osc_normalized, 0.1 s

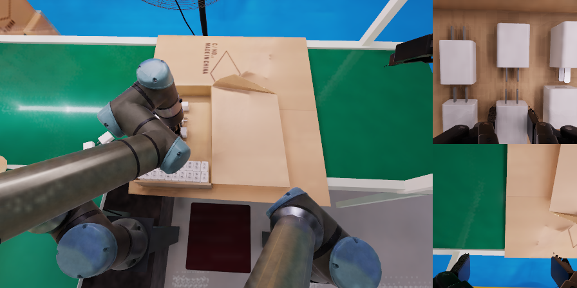R 378 -362 427, 51 -1 -86, 0 100 -1, 87. L 379 158 57, 0 0 -100, 100 4 0, 34. Camera 70 -8 750, 36 4 -93, 5 -100 -2

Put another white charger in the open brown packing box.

[0.000, 0.000, 0.000, 0.000, 0.000, 0.000, -1.00, 0.001, -0.001, 0.018, 0.000, 0.000, 0.000, -0.04]
